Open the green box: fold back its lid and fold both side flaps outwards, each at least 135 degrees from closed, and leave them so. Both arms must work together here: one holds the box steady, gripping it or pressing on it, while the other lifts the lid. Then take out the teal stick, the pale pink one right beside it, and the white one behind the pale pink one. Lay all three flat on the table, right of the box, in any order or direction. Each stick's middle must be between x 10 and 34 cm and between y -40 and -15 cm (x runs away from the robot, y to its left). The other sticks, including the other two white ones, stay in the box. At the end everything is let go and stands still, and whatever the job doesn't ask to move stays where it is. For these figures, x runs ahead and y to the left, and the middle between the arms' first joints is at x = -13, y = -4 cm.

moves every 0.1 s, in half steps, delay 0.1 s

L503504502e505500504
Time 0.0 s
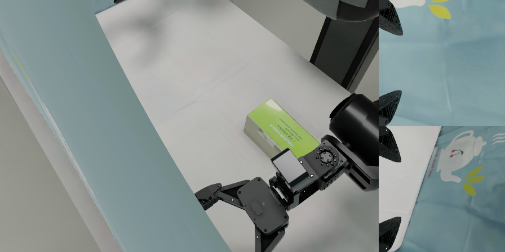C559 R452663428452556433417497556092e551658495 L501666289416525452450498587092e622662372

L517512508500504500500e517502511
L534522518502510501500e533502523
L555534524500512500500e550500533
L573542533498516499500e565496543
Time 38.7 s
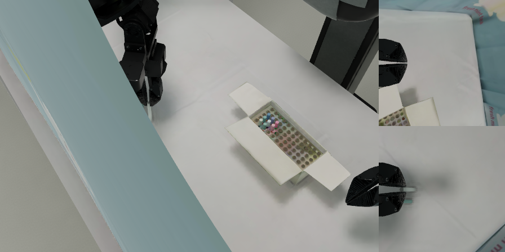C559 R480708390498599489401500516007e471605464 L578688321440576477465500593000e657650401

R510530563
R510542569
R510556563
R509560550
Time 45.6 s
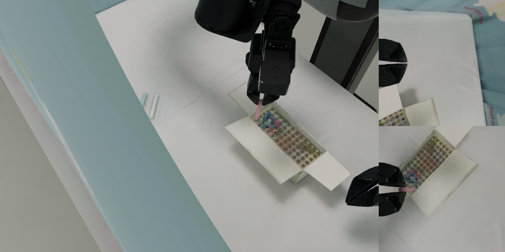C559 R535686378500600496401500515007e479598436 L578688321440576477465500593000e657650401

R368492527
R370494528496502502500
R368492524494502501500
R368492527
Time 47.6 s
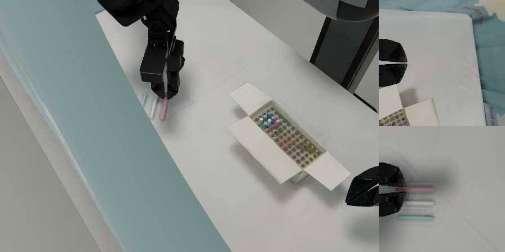C559 R490721403498599490401499515007e473611473 L578688321440576477465500593000e657650401

R503512510500500500507
R500502503
hold
hold
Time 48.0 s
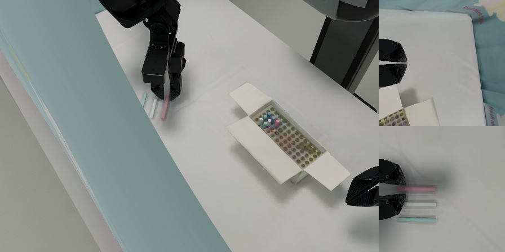C559 R490722404497599490401499516014e473611473 L578688321440576477465500593000e657650401

hold
R500474497
R499446494
R491408475503500500500
R488386460508500499500
R484398452506500502500
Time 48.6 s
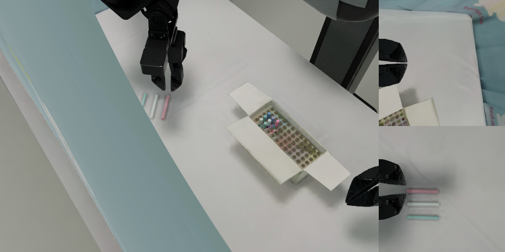C559 R491707402500600495401501515014e471606471 L578688321440576477465500593000e657650401

R482422461505500504500e496474462
R491462483e499494482
R494488488
hold
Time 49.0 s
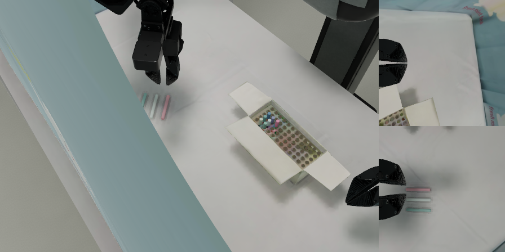C559 R489697398499600497401499515014e470602466 L578688321440576477465500593000e657650401

hold
hold
hold
hold
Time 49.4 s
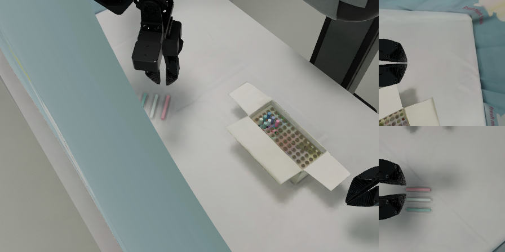C559 R489697398499600497401499515014e470602466 L578688321440576477465500593000e657650401

hold
hold
hold
hold
